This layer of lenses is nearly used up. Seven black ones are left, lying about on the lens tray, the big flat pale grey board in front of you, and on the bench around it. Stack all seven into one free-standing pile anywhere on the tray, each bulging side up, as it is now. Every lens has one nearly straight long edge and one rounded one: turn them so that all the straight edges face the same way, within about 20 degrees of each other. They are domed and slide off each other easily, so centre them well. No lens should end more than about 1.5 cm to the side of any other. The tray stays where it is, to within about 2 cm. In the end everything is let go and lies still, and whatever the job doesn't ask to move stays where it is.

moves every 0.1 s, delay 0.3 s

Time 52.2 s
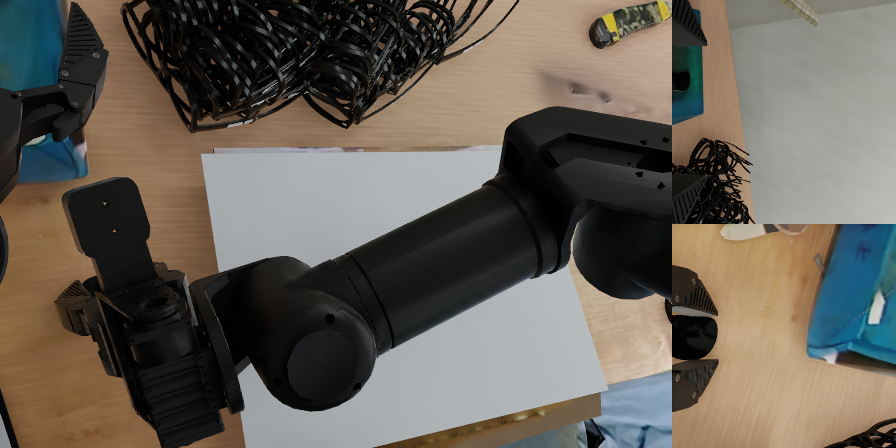C563 R506687294481591537589500545043e594606296 L479629337502529596600500498108e484655208

R499473502
R500470502
R502469502501492501490
R506469502501484501490
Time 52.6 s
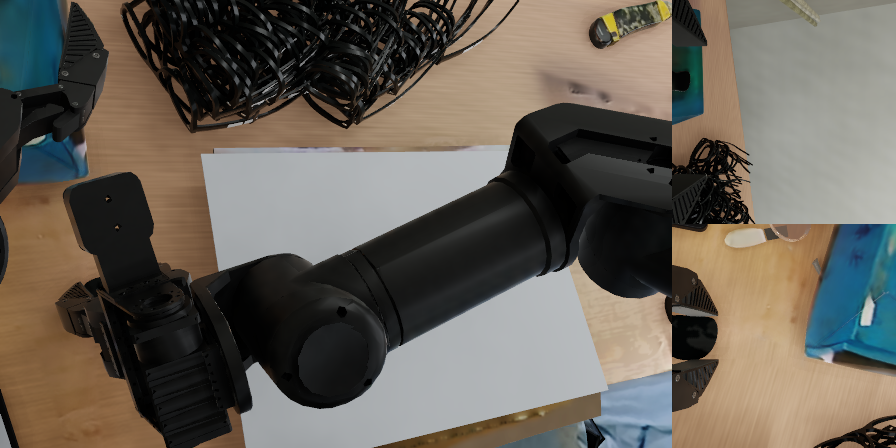C563 R506682293482592536589500545043e596605297 L479629337502529596600500498108e484655208

R513472504501482500504
R517474505501482500500
R522478504501482500490
R524481504501483500490
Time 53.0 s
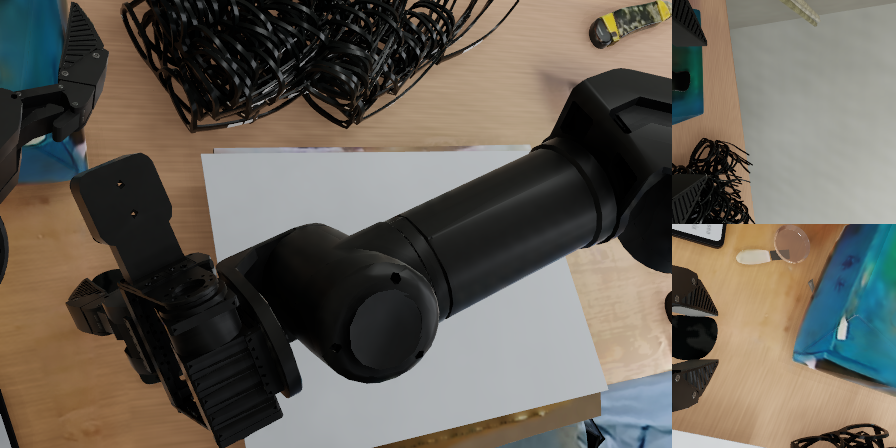C563 R508671292476592533582501558043e601597300 L479629337502529596600500498108e484655208

R527485503501483500504
R528487504501482500500
R529489504501482500490
R529491504501482500490
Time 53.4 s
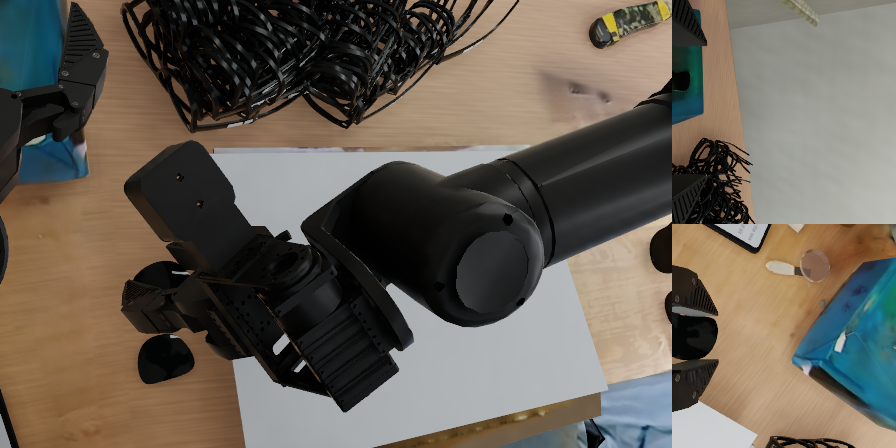C563 R517664292468592525563501578043e614587303 L479629337502529596600500498108e484655208

R529493504501482500504
R529494504501483500500
R530496504501483500490
R530497503501483500490
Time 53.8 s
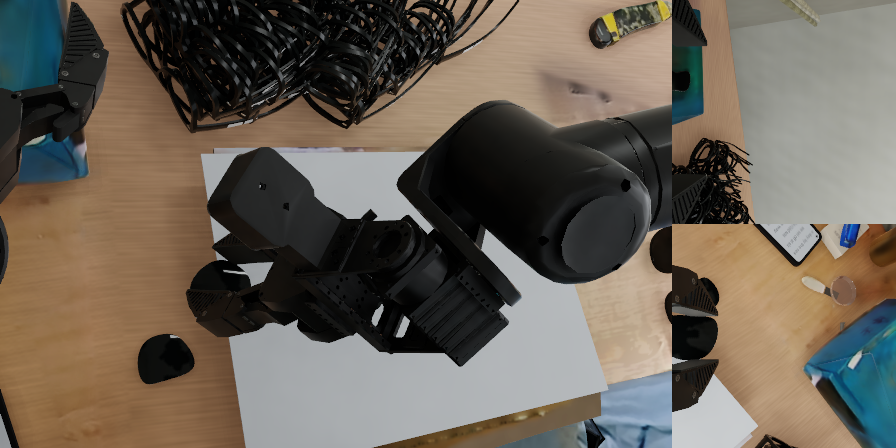C563 R528661292463592515539501592043e629579301 L479629337502529596600500498108e484655208

R530498503501483500504e533502485
R529499502501482500500e532505483
R529501500500483501490
R529502500500483501490
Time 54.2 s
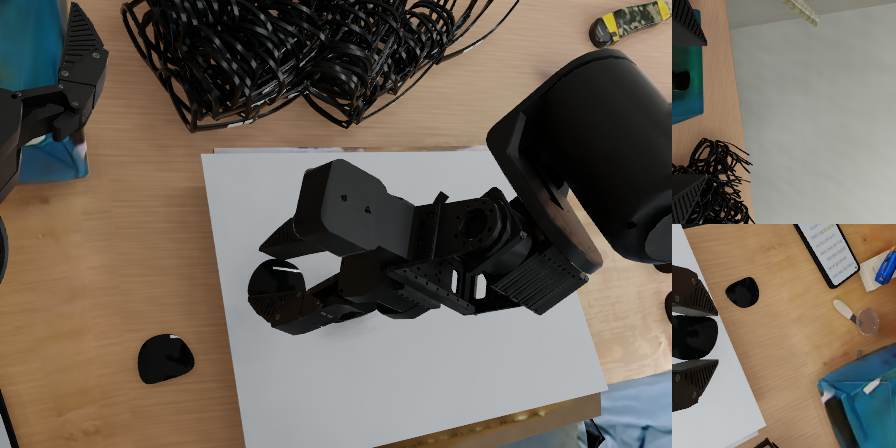C563 R540661293460591505513501599043e642576297 L479629337502529596600500498108e484655208

R529504500500484500504
R525505499501486499500
R518503499501490500490
R514503499500489500490
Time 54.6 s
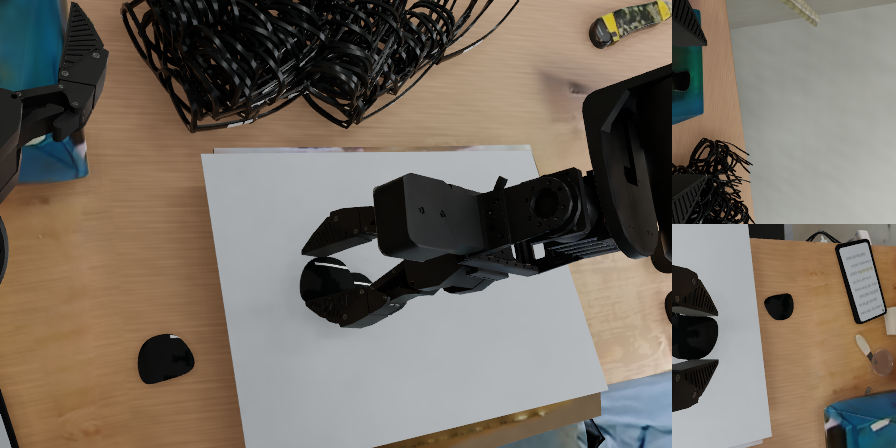C563 R552661293459591494486500599043e655577290 L479629337502529596600500498108e484655208

R513503500500489500504
R512503501500491500500
R508502500500494500490
R506502501
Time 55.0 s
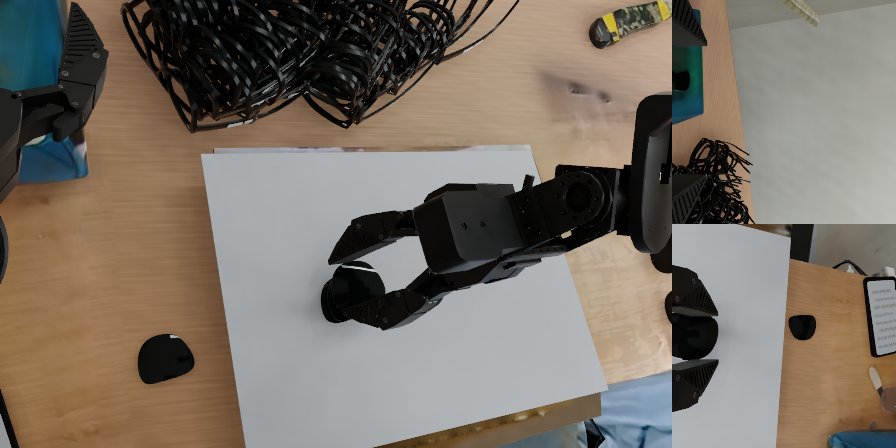C563 R559663293461591487469500595043e662577284 L479629337502529596600500498108e484655208

R506502501500499500504
R507503501
R505504501500500500490
R504504501
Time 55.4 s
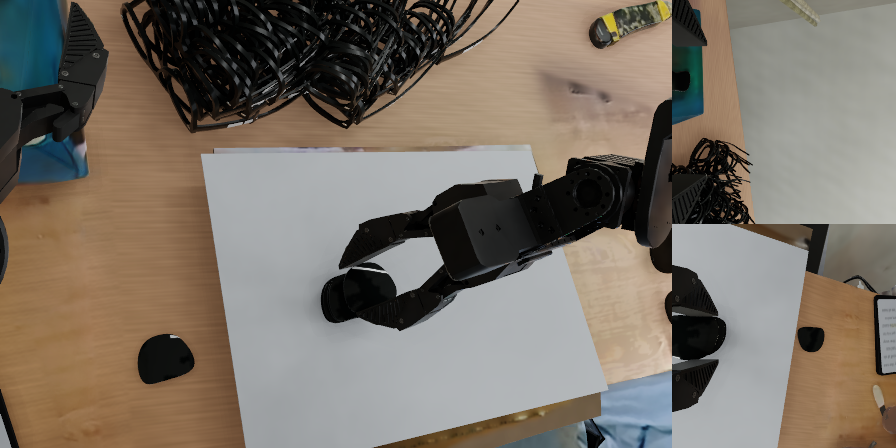C563 R562664293462591484461500592043e664577282 L479629337502529596600500498108e484655208

R502502500500501500504
Re502505498
R501500500500500500490e501505499
hold
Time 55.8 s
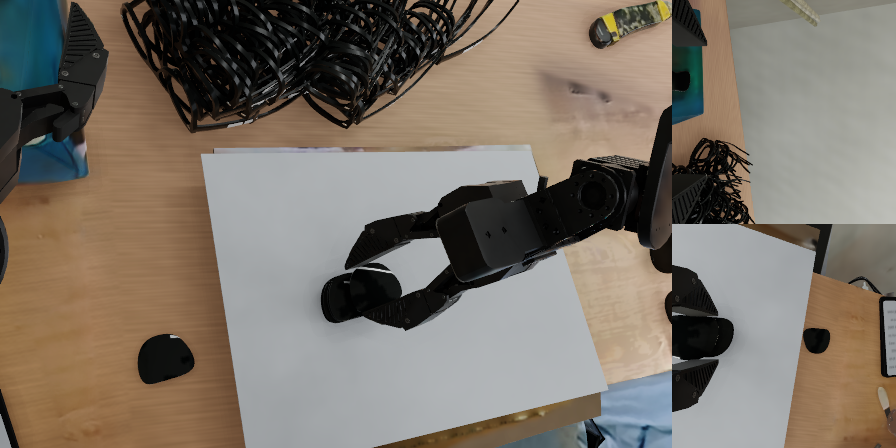C563 R564665293462591484461500592043e666577281 L479629337502529596600500498108e484655208

R500500500500500500504
hold
R500500500500500500490
R496501498500502500490
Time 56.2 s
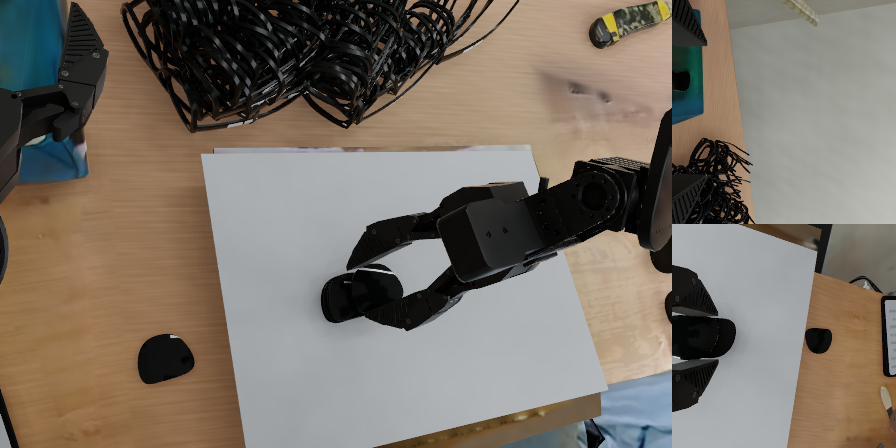C563 R564666293462591484462500592043e666579280 L479629337502529596600500498108e484655208

R491502497500503500504
R489503495500503500500
R490503495500503500490
R494504496
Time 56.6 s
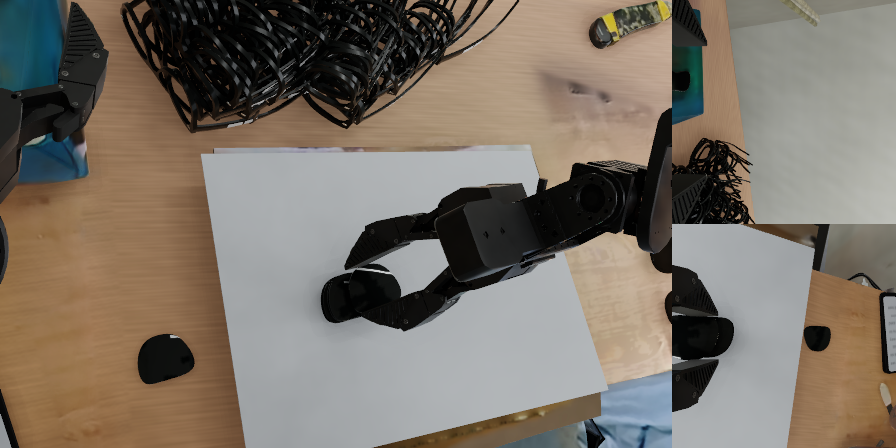C563 R563666293462591485464500593043e666579281 L479629337502529596600500498108e484655208

R498505498500500500504
R500505499
R500505499500500499490
R500503500500500500514
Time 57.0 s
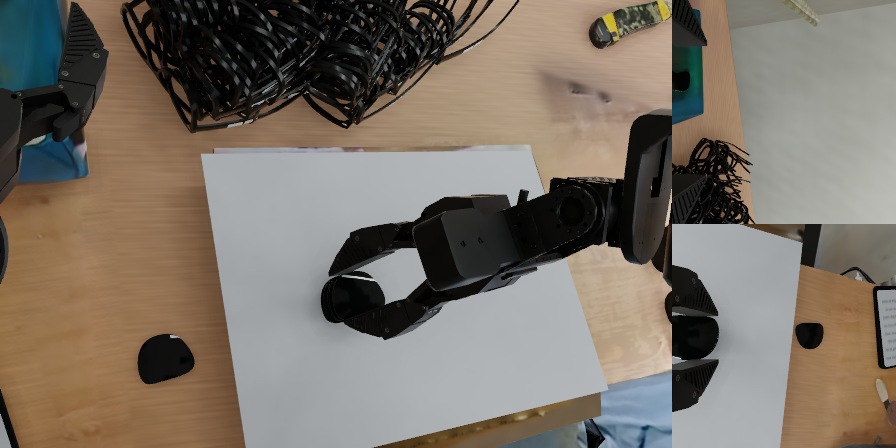C563 R560667291461591487467499594043e663580283 L479629337502529596600500498108e484655208

R501502500499500500506
R501501500499500500512
R501500500500500500508
R500496500500500500510
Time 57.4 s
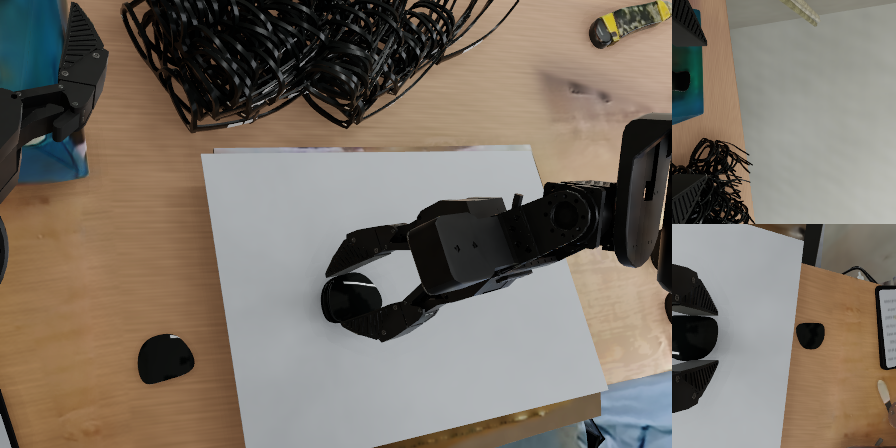C563 R560668291461591487466499594047e663580284 L479629337502529596600500498108e484655208

R500491500500500500507
R493490498501500498506
R485492497502500497500
R476495494502499497500
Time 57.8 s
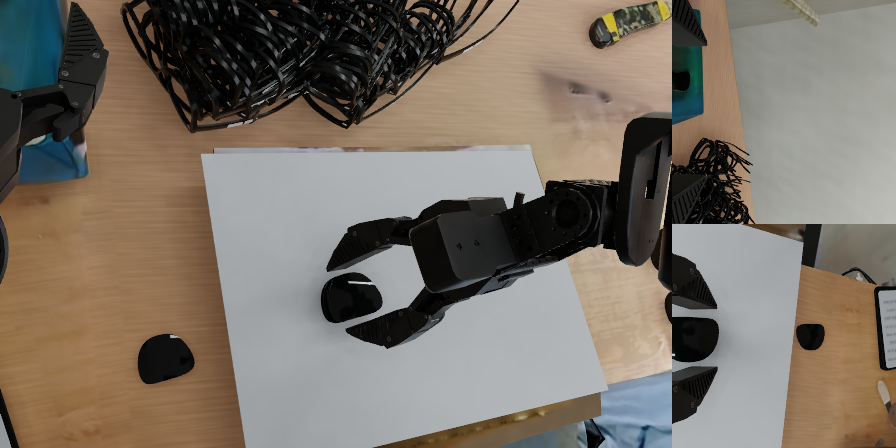C563 R560668291461591486466500594057e662580284 L479629337502529596600500498108e484655208

R474497493501499496500
R473500491501498496505
R473501492502498497505e463514521
R474503491501499497500e462516518
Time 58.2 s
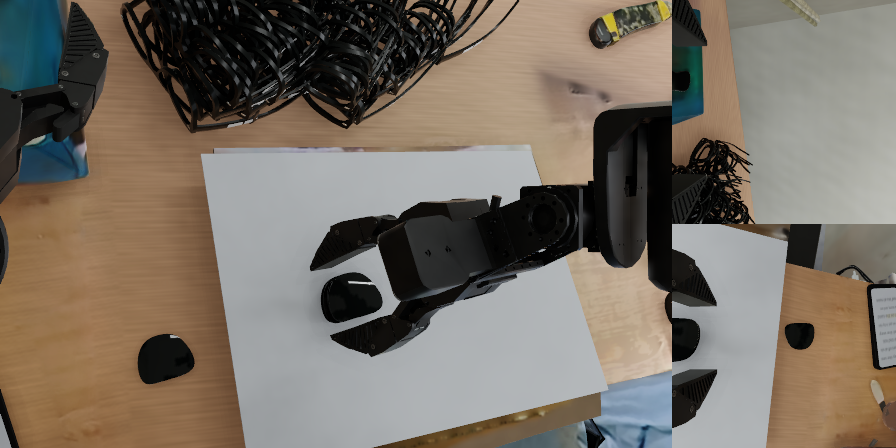C563 R554665289465593488467500594061e654579290 L479629337502529596600500498108e484655208

R472503489500500497500
R472504491501499497500
R473504491501499497500
R475505491501499496500
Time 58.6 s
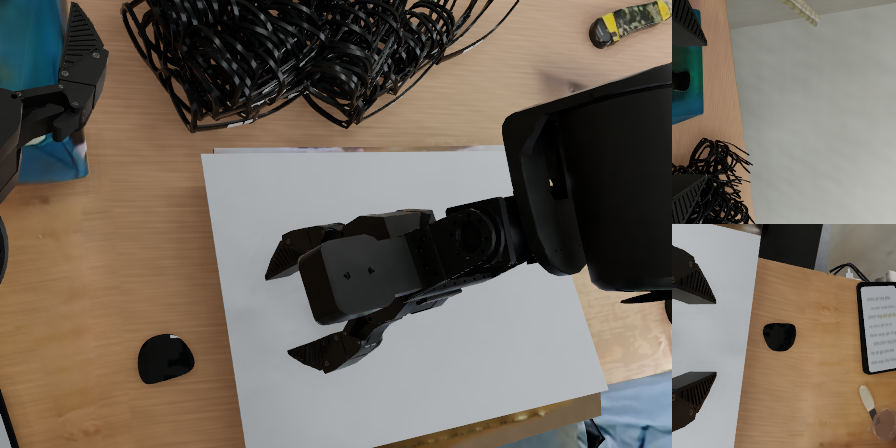C563 R544666285470595489466500594066e638583298 L479629337502529596600500498108e484655208

R474506491501499496500e458495508
R474508491501499497500e460492506
R476509494502499496500
R477511493501500496500
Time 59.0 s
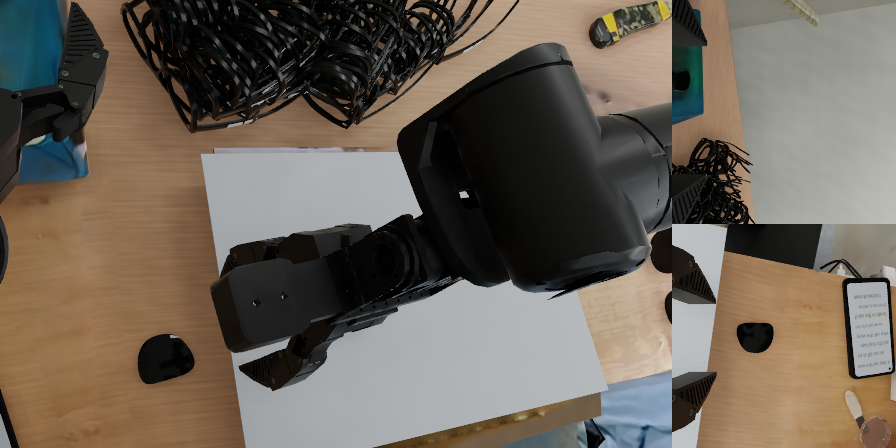C563 R533668281475596491465500594066e621585302 L479629337502529596600500498108e484655208

R477512493501500496500
R483518494501499496500e469498498
R488520495501499497500e476498497
R495515499501500497500
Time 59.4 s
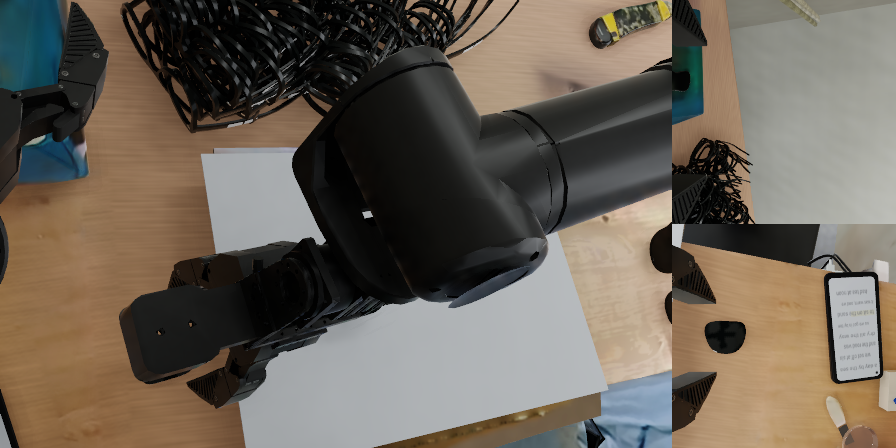C563 R523672278480598493465500594066e606584303 L479629337502529596600500498108e484655208

R498512500
R499512500
R500512499
R500508499
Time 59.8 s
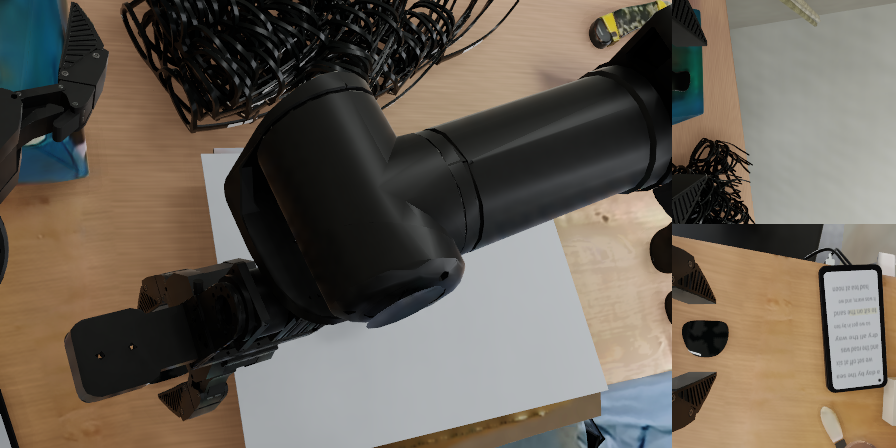C563 R519679276484598494464500593066e597585302 L479629337502529596600500498108e484655208

R500507499
R500507499
R500508498
R500508499
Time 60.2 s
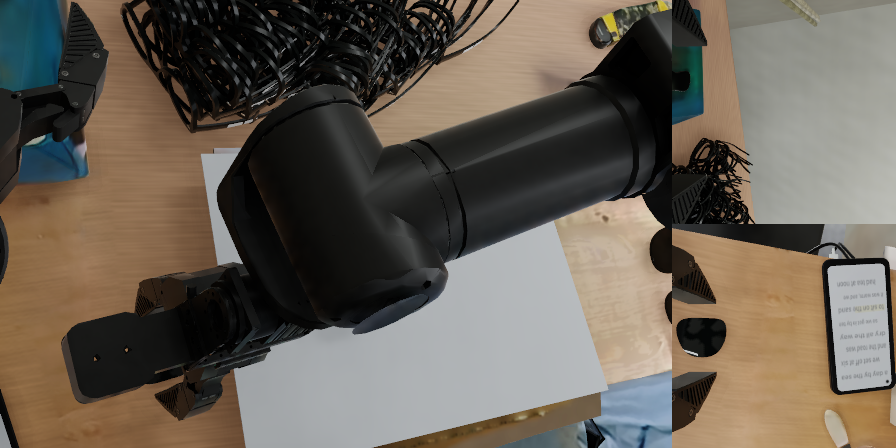C563 R519682276484598494465500593066e596587302 L479629337502529596600500498108e484655208

R500507499
R500504499
R500502499
hold
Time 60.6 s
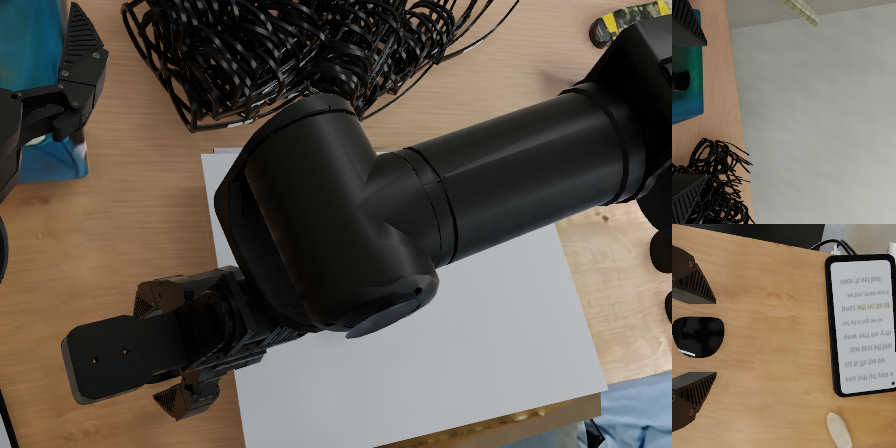C563 R519685276484598494465500593066e596588301 L479629337502529596600500498108e484655208

hold
R500506499500499500489
R500512499500499500489
R501511499500500500489
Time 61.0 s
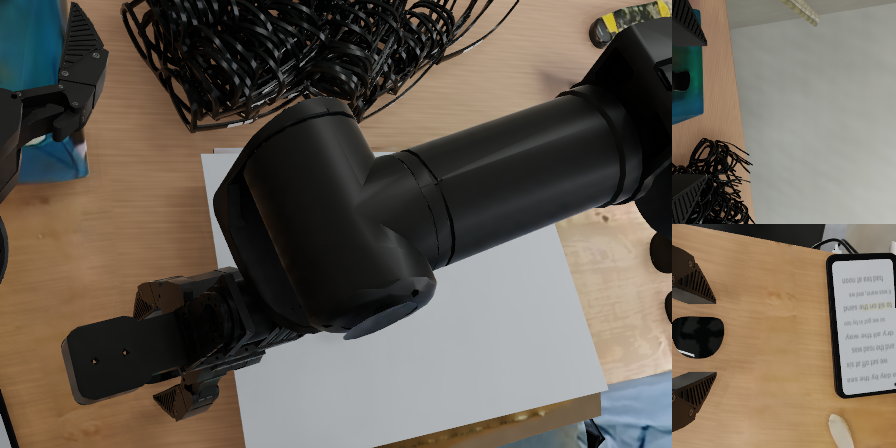C563 R519685276484599494465500593066e596589301 L479629337502529596600500498108e484655208

R501507499500500500494
R500502500500500500488
R500501500500500500490
R500501500500500500483e502507499
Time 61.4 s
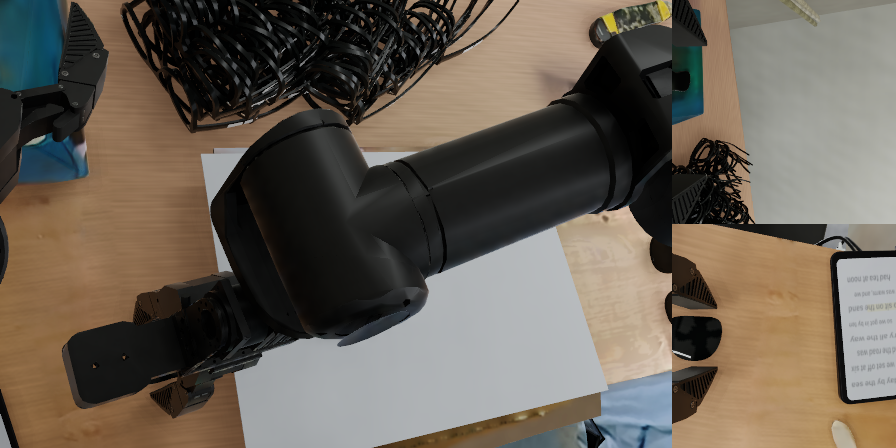C563 R519689276484598494464500593055e596590301 L479629337502529596600500498108e484655208

R501501499500500500487e502507499
R502499498499500500491
R503495499500500499493
R502486499500500499493
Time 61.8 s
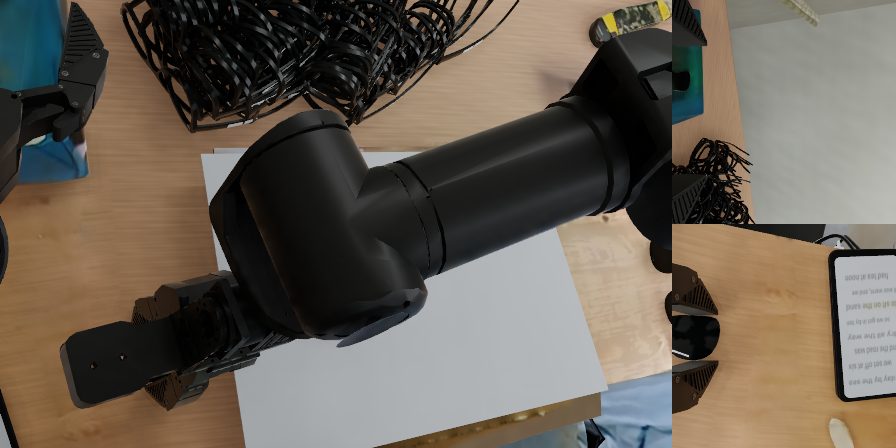C563 R518688276483598494464499593044e596591301 L479629337502529596600500498108e484655208

R499479501500500500493
R497472504
R499468504
R505469507
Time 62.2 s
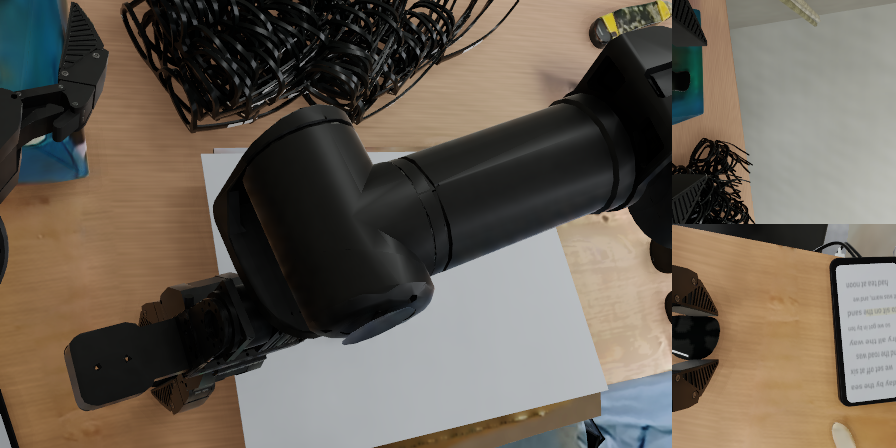C563 R520686275484599493464501593043e597590301 L479629337502529596600500498108e484655208

R511472509
R518477510e520475504
R522480511e524474503
R526484513
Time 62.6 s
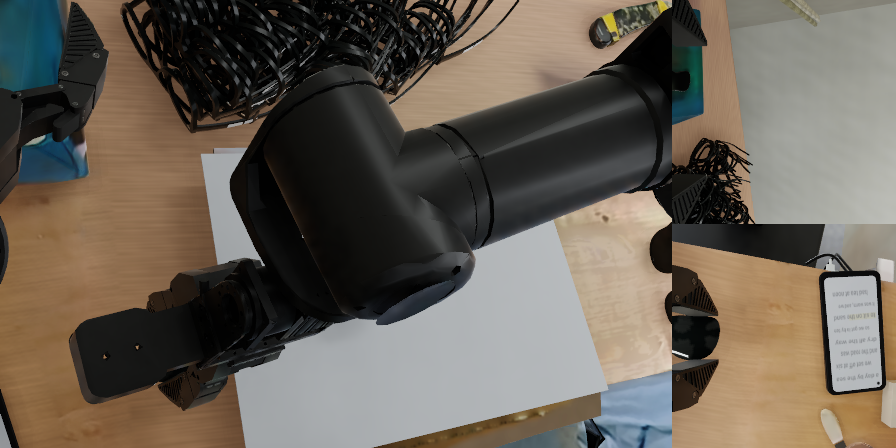C563 R522674276484598493464501593043e600583302 L479629337502529596600500498108e484655208

R526487513
R526489512
R527489512
R528491512e532484496
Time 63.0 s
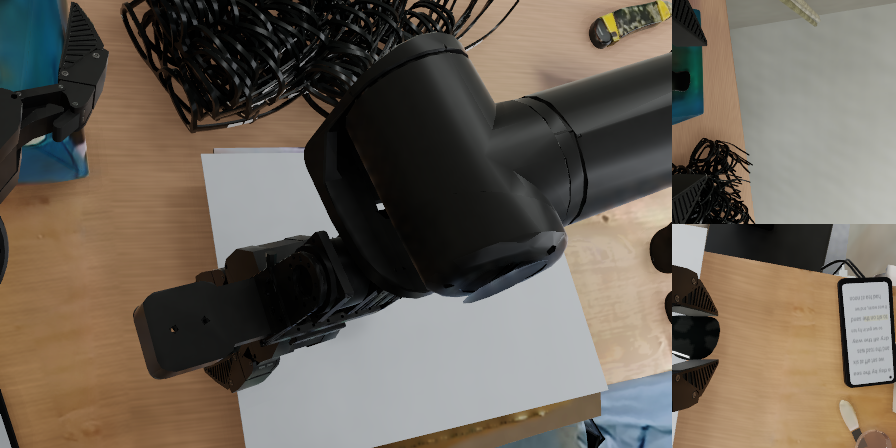C563 R530668279484598493464501593043e609576303 L479629337502529596600500498108e484655208

R528492512e532484494
R529494513
R529495512
R527496511
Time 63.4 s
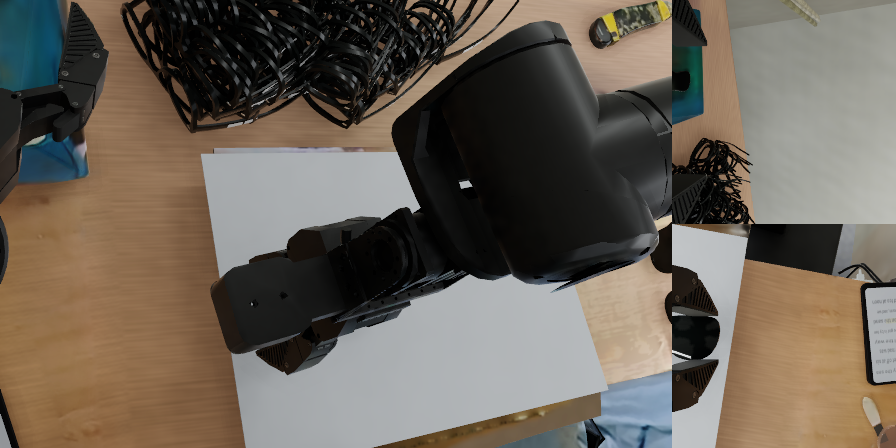C563 R541665283484598492464501593043e621572303 L479629337502529596600500498108e484655208

R524497510
R518498508
R514499507
R512499506
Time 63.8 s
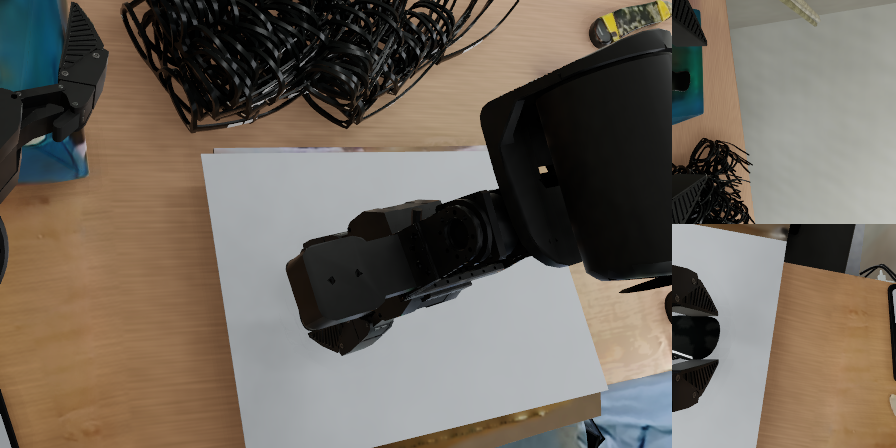C563 R552663288484598493464501593043e634570300 L479629337502529596600500498108e484655208

R511499505501501500490
R507499504
R506500504501500500504
R506501504
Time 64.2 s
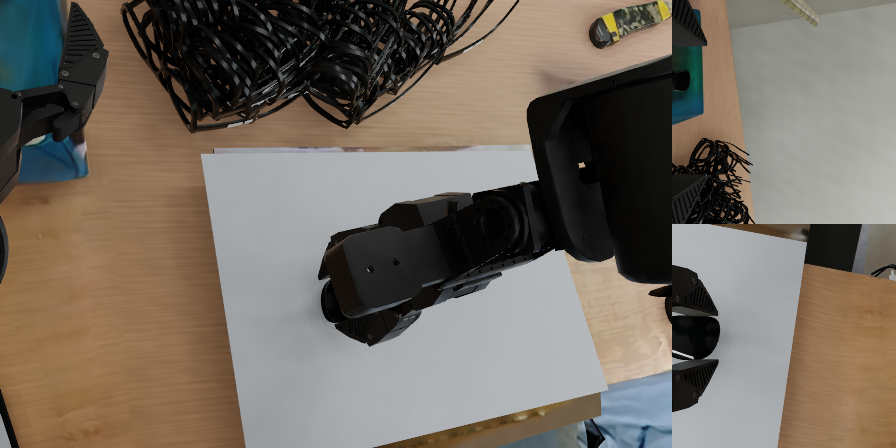C563 R558663290484598493464501593043e641569297 L479629337502529596600500498108e484655208

R507501504501500500490
R504500503
R503501503500501500504
R503502503
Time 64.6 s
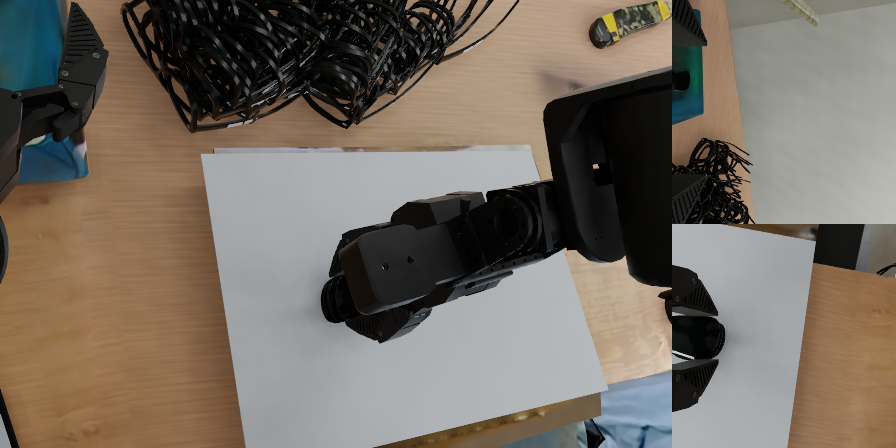C563 R560664291484598493464500593043e643569296 L479629337502529596600500498108e484655208

R502502503501500500490
hold
R500500500500500500504
hold
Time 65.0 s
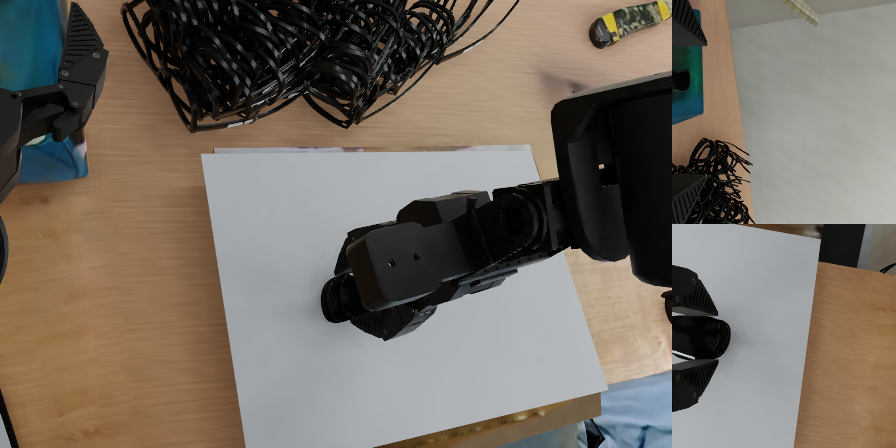C563 R562665292484598494465500594043e645569295 L479629337502529596600500498108e484655208

R500499501501500500490
hold
R499504499500497500504
R497509497500494500500
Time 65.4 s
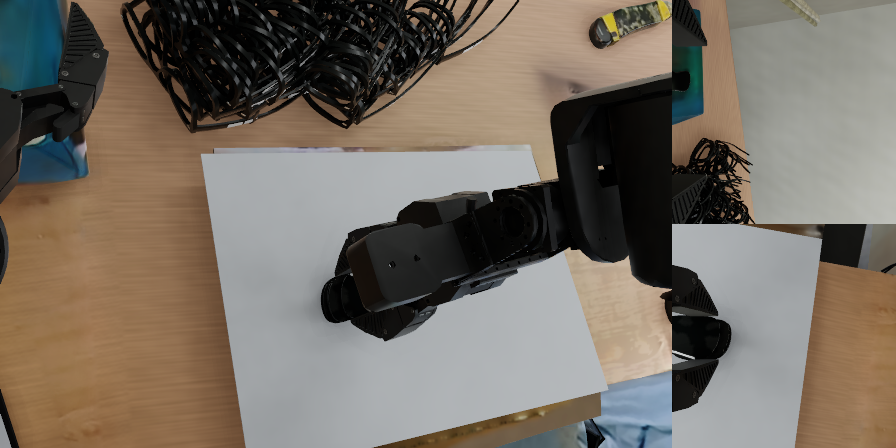C563 R562665292484598494465500594043e645569295 L479629337502529596600500498108e484655208

R499509496500496500490
R500506497
R500502499500500500514
R500500500500500500506
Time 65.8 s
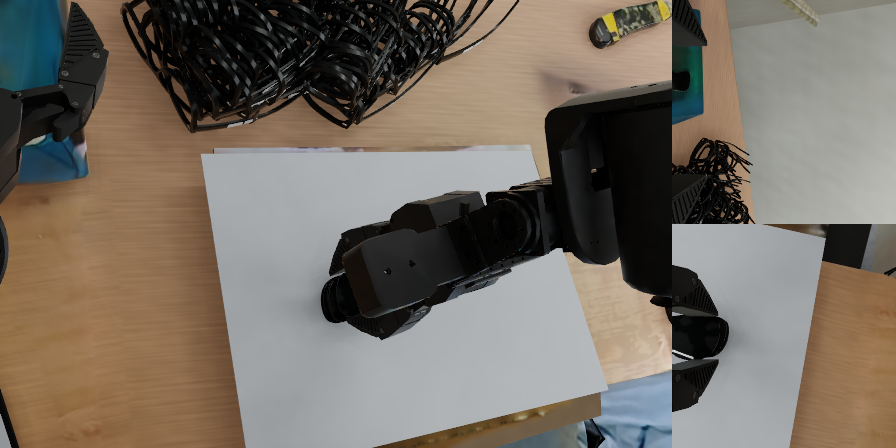C563 R561667292484598494461499592043e644570296 L479629337502529596600500498108e484655208

R500499500500500500512
R499499500500500500508
R499495501500500500510
R500490501500500500507
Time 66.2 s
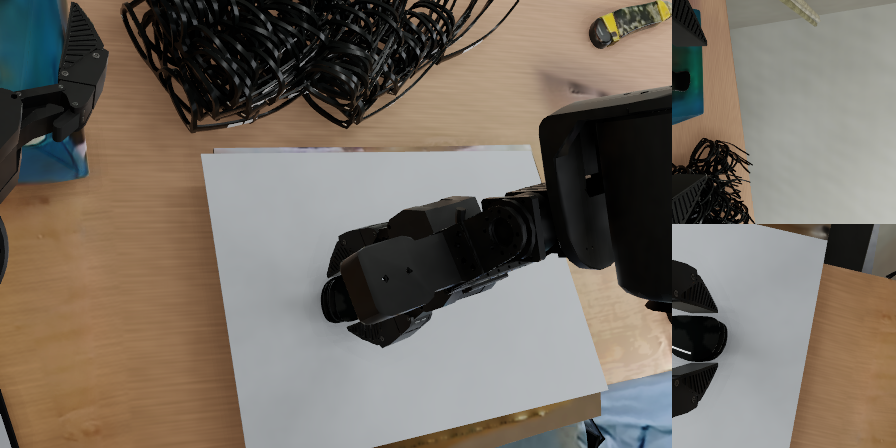C563 R561668291484598493460500592049e644570296 L479629337502529596600500498108e484655208

R500481502501500500516
R500474502501500500514
R499468503501500501522
R500465503501500501516
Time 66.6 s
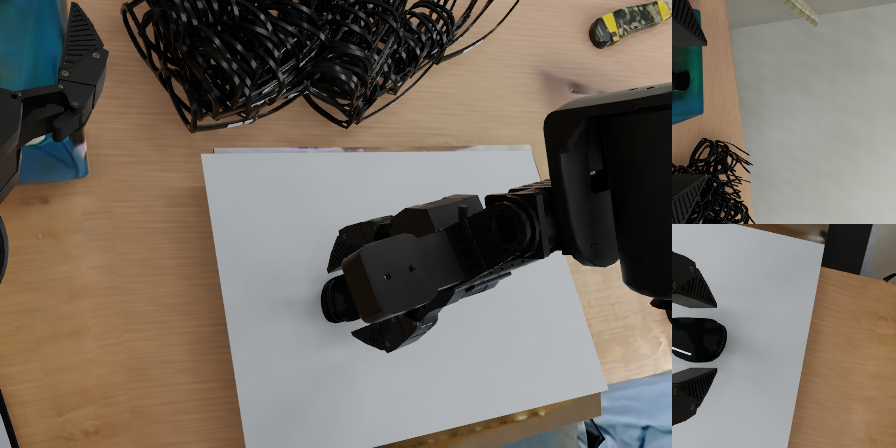C563 R561665290484598493460500592060e644569295 L479629337502529596600500498108e484655208

R500467503501500500516
R499469504501500500510
R499478503501500500506
R500485503
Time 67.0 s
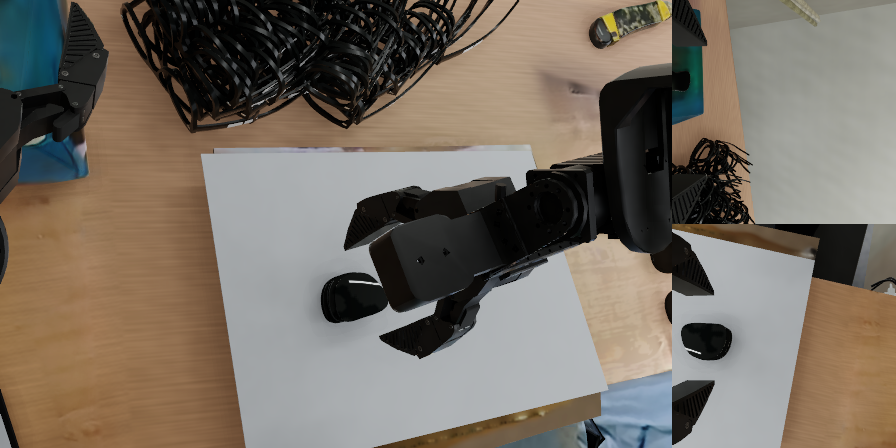C563 R561652290484598492460501592084e646562293 L479629337502529596600500498108e484655208

R501493502
R500497502
hold
hold
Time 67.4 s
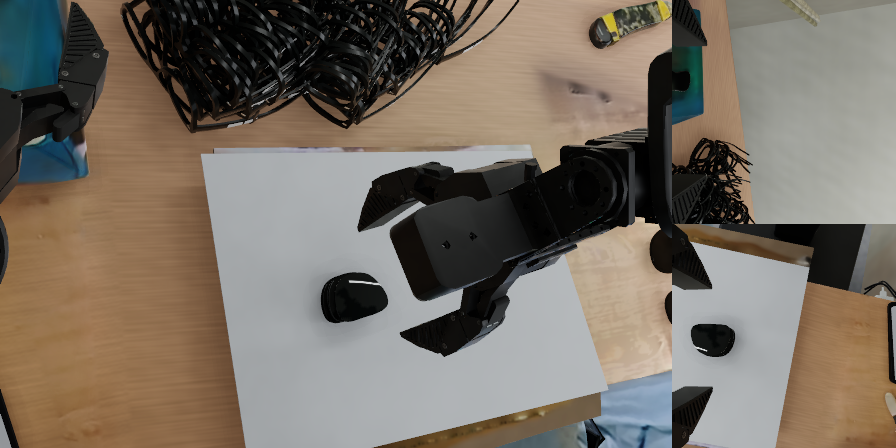C563 R561646290484598492460500592090e646558292 L479629337502529596600500498108e484655208

hold
hold
hold
hold
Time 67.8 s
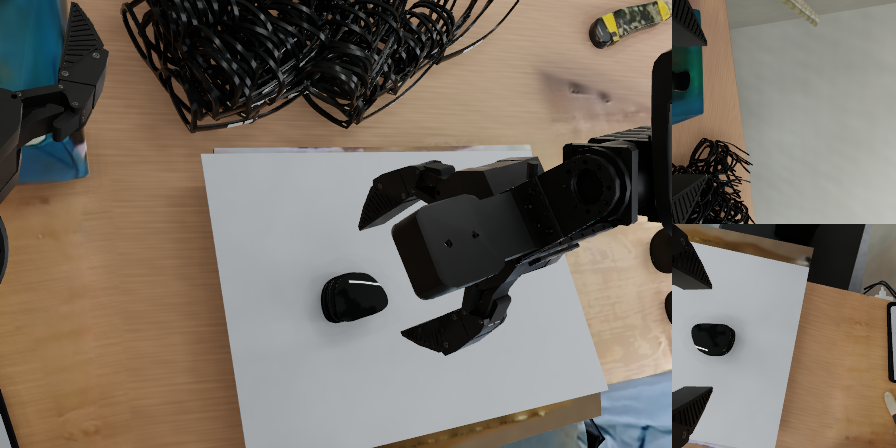C563 R561646291484598493460500592090e646558292 L479629337502529596600500498108e484655208

hold
hold
hold
hold
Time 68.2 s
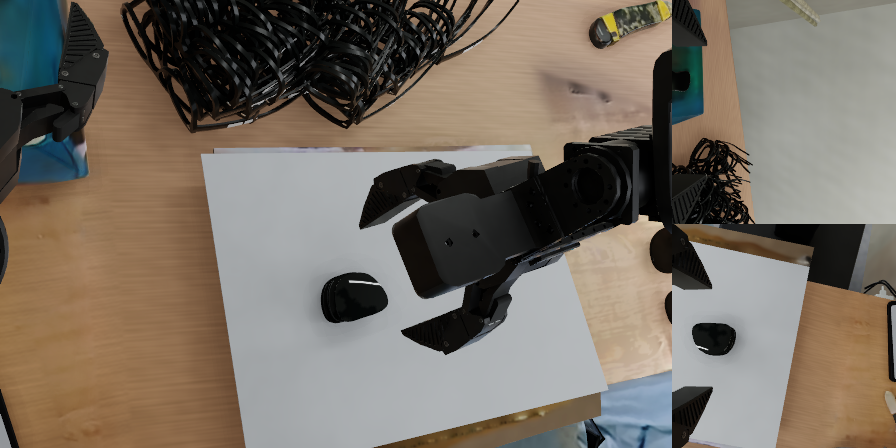C563 R561646291484598493460500592090e646558292 L479629337502529596600500498108e484655208

hold
hold
hold
hold
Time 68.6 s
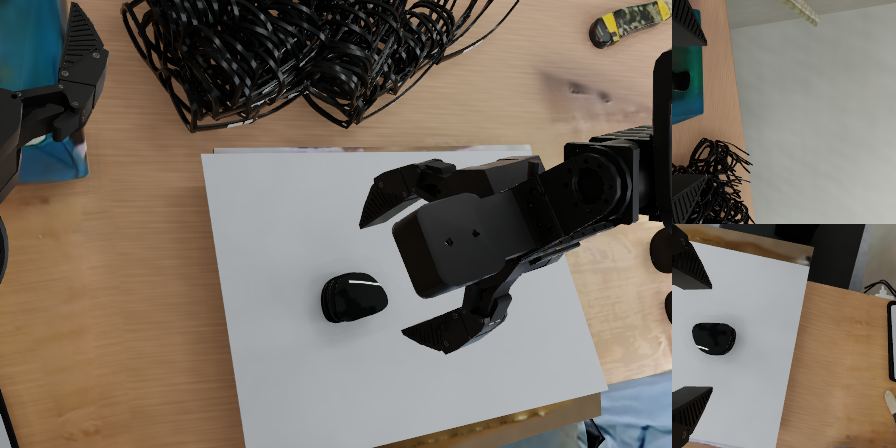C563 R561646291484598493460500592090e646558292 L479629337502529596600500498108e484655208

done
